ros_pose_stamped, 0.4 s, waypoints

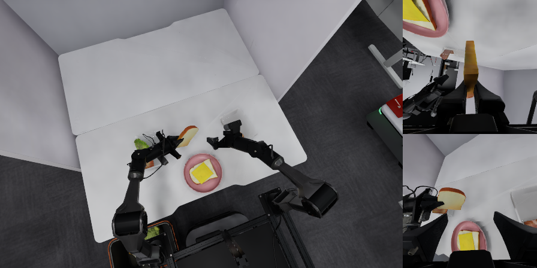R 369 -130 216, 61 46 -64, 15 -86 -48, 99. L 425 37 186, 26 -83 -49, 92 36 -12, 11. Camera 142 34 1103, 28 -11 -95, -35 -94 0
right_pose: {position: {x: 0.3686, y: -0.1300, z: 0.2163}, orientation: {x: -0.905, y: 0.014, z: -0.335, w: 0.261}}
right_gripper: {position: 0.0992}
left_pose: {position: {x: 0.4254, y: 0.0375, z: 0.1864}, orientation: {x: 0.459, y: 0.730, z: -0.328, w: 0.386}}
left_gripper: {position: 0.0106}

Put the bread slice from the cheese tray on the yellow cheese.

right_pose: {position: {x: 0.2819, y: -0.2131, z: 0.1955}, orientation: {x: -0.917, y: -0.064, z: -0.375, w: 0.118}}
right_gripper: {position: 0.0998}
left_pose: {position: {x: 0.3837, y: 0.0293, z: 0.1803}, orientation: {x: 0.610, y: 0.618, z: -0.274, w: 0.414}}
left_gripper: {position: 0.0037}
